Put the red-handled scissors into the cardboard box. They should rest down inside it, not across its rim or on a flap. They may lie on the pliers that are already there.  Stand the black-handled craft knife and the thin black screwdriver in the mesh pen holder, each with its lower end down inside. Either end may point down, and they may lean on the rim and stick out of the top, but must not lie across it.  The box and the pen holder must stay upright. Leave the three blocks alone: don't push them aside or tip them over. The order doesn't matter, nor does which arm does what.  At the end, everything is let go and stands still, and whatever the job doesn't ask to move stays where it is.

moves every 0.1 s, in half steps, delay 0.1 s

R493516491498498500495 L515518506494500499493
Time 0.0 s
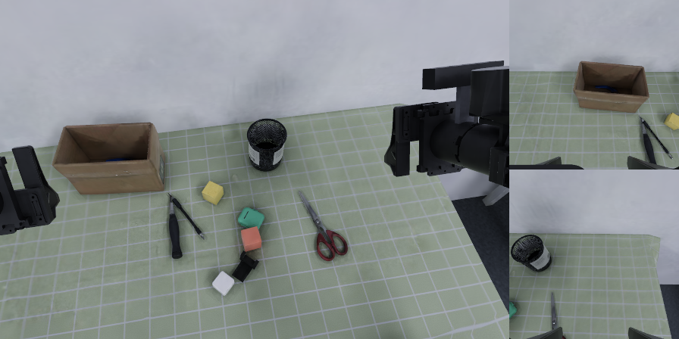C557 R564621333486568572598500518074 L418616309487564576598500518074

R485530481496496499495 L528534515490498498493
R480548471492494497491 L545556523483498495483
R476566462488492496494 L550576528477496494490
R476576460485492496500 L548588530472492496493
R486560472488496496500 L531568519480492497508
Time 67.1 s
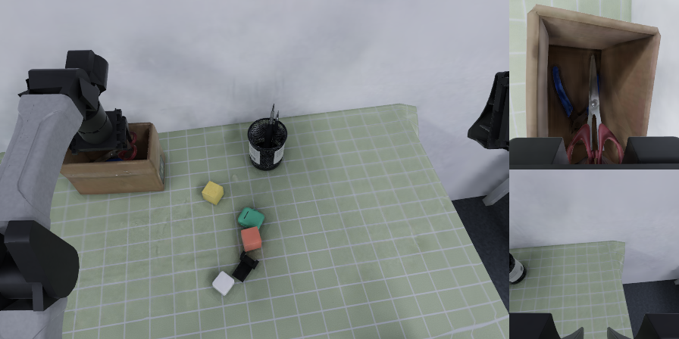C557 R587608335494566574600500507026 L432655361481594527487470595013

L498512500497498495490
L500506500
L501502496
L501502496
L501502496
L501502496
L501502496
L499502496
L501502496
L499502496
L499502496
L501502496
L501502496
L499502496
hold
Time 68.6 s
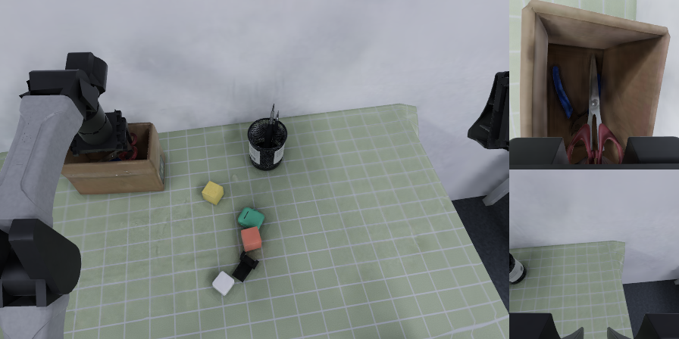C557 R587608335494566574600500507026 L432657362483595526486472595013

L498498498498502500514
L498496500500502500512
L500494502502502500512
L501496506
L505496507
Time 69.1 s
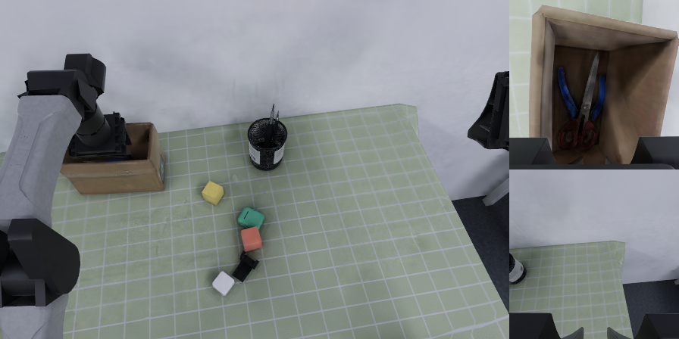C557 R587608335494566574600500507026 L431657361483596524485474595024

L505496509
L503496509
L503488505506502503500
L506480503505502505500
L509464497509502509500
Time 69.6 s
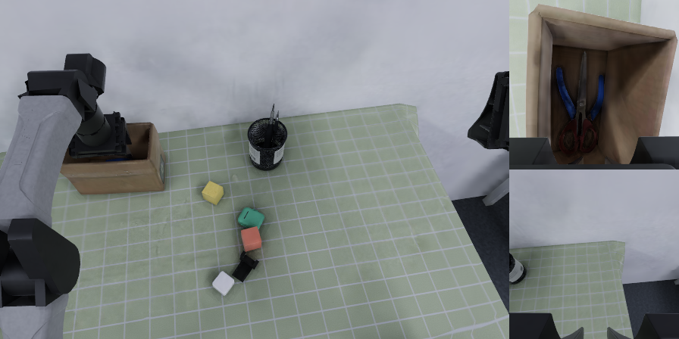C557 R587608335494566574600500507026 L431658361483596524485473595024

L511438494514502514500
L516418488517504519500
L517398493521504520500
L515386494525504522500
L509388491525504524500
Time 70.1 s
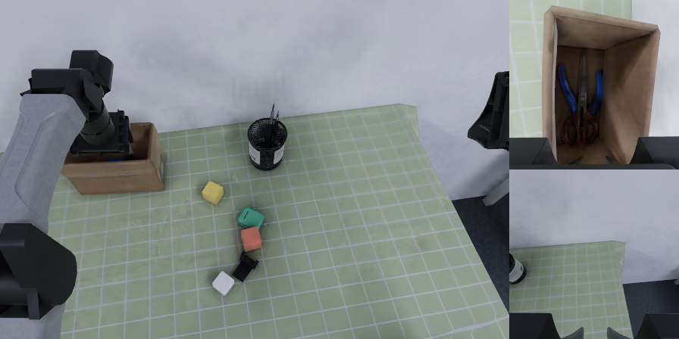C557 R587608335494566574600500507026 L434651359477593528490469594024

L507390483522502526500
L506392475520502525500
L504392462519502523500
L500394447515502521500
L497418457512500516500
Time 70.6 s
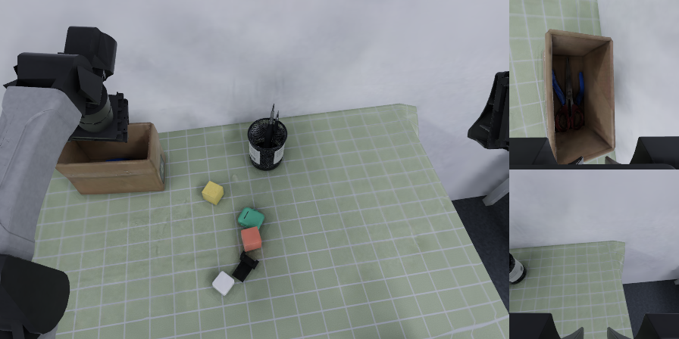C557 R587608335494566574600500507026 L437634356468586540497457590024

L494444473508498511500
L493476483503498509500
L494496487497498506500
L496496487
L498492489
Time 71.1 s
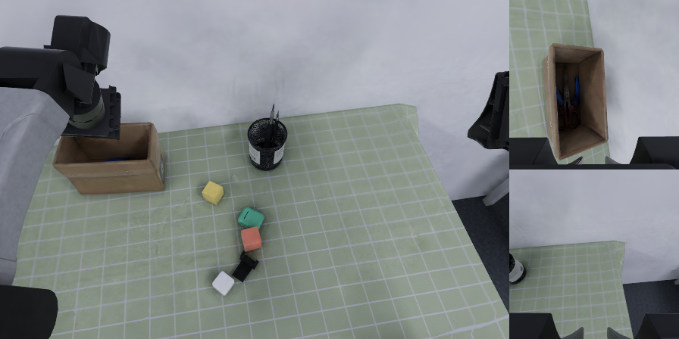C557 R587608335494566574600500507026 L437626353464582544499453588024

L500492490
L501492492
L501490494
L500490498
L500490498
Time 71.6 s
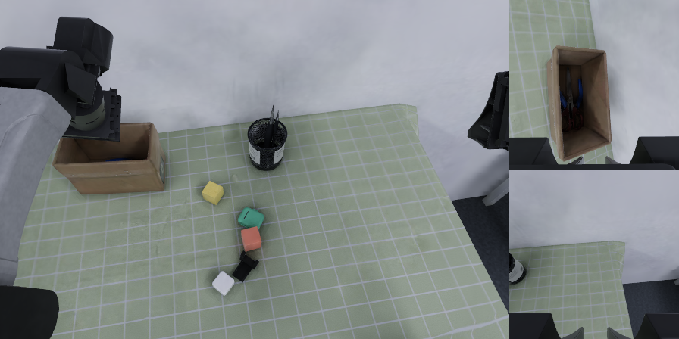C557 R587608335494566574600500507026 L436626352462582542500454589024

L500488500
L500488502
L500490502
L500492502
L500496502
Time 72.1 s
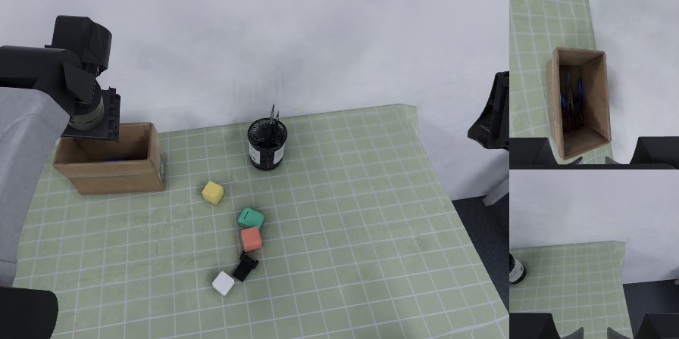C557 R587608335494566575600500507026 L436625351462582543500454589024

hold
hold
hold
hold
hold
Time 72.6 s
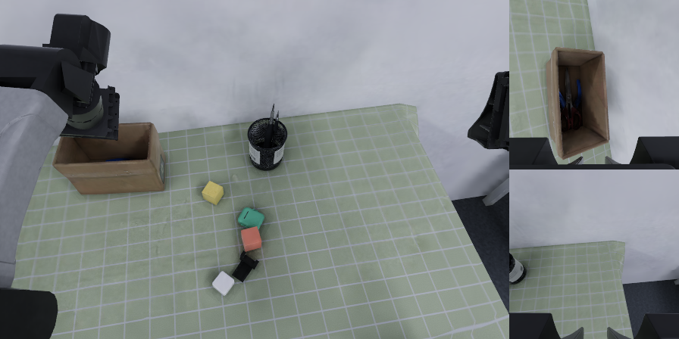C557 R587608335494566575600500507026 L436625352462582543500453588024

hold
hold
hold
hold
hold
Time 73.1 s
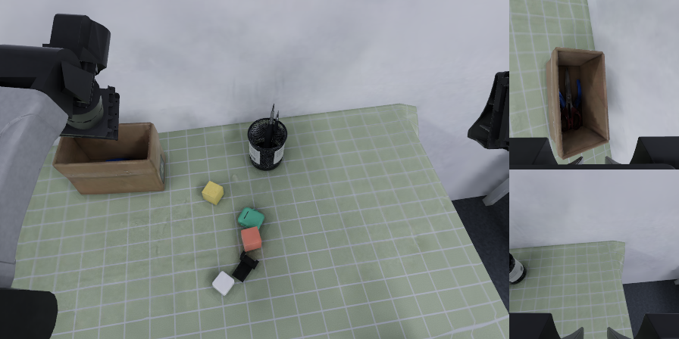C557 R587608335494566575600500507026 L436625352462582543500453588024

hold
hold
hold
hold
hold
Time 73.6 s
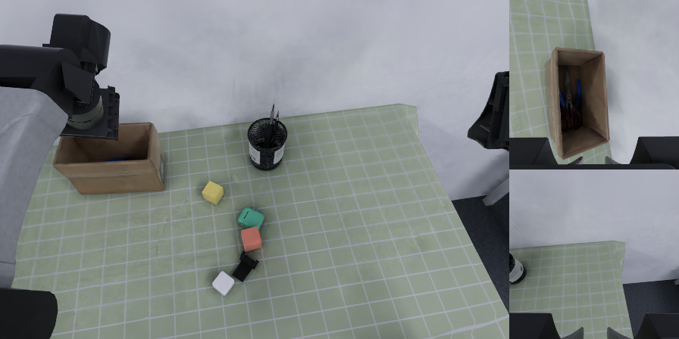C557 R587608335494566575600500507026 L436625352462582543500453588024

done
